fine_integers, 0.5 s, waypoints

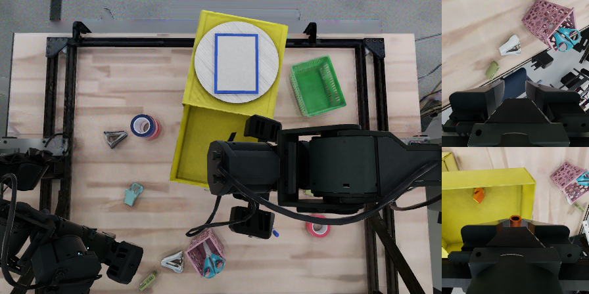R -19 -40 245, -11 31 -94, -97 18 17, 16. L -198 194 156, -50 -44 -75, -9 -83 55, 30. Camera 1 3 699, 8 -2 -100, 0 -100 2
-1945,-4002,24505,-18800,23280,4818,1565,-19770,19418,15587,25055,-3130,-6363,3008

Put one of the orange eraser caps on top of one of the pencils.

-6637,-7528,25388,-15815,20068,6822,28,-19761,19421,15568,25067,-3116,-6366,3040
